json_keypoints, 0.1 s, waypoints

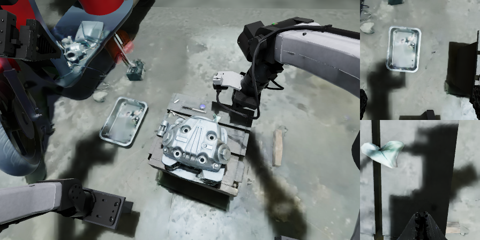R 362 -72 350, -8 23 -97, 99 -9 -11, 6. L 271 359 620, 47 0 -88, 0 -100 0, 94. Camera 56 -19 849, 41 20 -89, 21 -97 -12
{"right": {"points": [372.0, -99.0, 466.6, 349.3, -70.7, 351.5, 374.8, -73.1, 348.8]}, "left": {"points": [214.9, 358.8, 725.8, 271.1, 302.3, 619.5, 270.7, 416.3, 619.8]}}

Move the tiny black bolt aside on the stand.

{"right": {"points": [370.8, -125.3, 466.1, 351.1, -96.4, 350.9, 371.4, -97.6, 348.9]}, "left": {"points": [214.9, 358.8, 725.9, 271.1, 302.2, 619.6, 270.7, 416.2, 619.8]}}
